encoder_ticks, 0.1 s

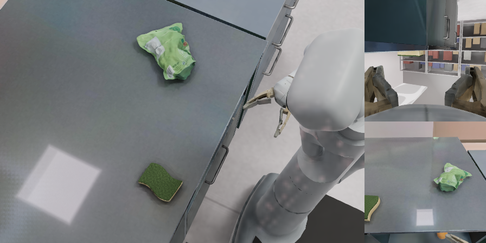R joints -29 -13 24 141 93 74 52, 199 -71 348, 33 91 -25, -94 34 -1, 106. Camera 163 523 1602, 18 -35 -92, -89 -46 0
1716,1902,2324,3647,3105,2887,2639,106

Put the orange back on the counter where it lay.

1710,1948,2303,3681,3113,2874,2568,104
